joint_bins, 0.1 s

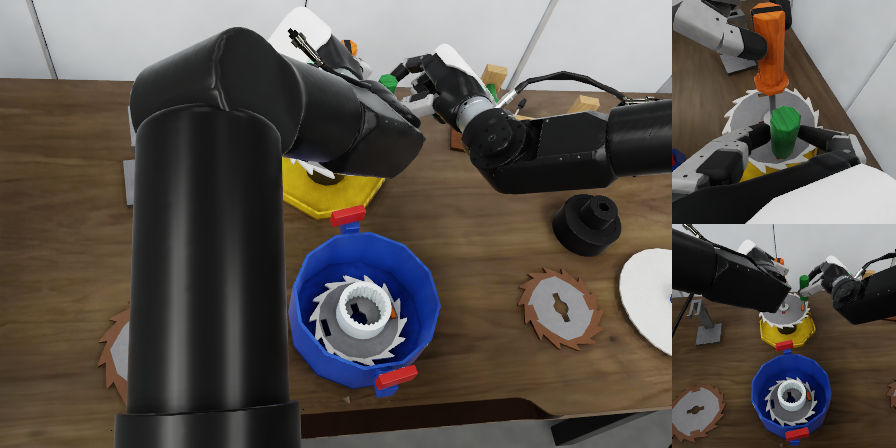R joints -93 -25 119 8 99 6 -53, 610 -50 167, 32 75 -59, 93 -37 4, 24, tips -5 121 182, -4 163 178, -14 122 115, -33 124 111, -52 127 109. L joints -95 17 -116 12 -127 7 72, 618 10 233, 56 -61 -56, 78 62 11, 24, tips 9 122 179, 8 164 176, 17 124 114, 36 124 110, 55 128 108. Camera 84 181 724, 50 -20 -84, -16 -98 14

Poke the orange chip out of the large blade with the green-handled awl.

128 128 128 128 128 128 128 1 128 128 128 128 128 128 128 128 128 128 128 128 128 128 128 128 128 128 128 128 128 128 0 128 128 128 128 128 128 128 128 128 128 128 128 128 128 128
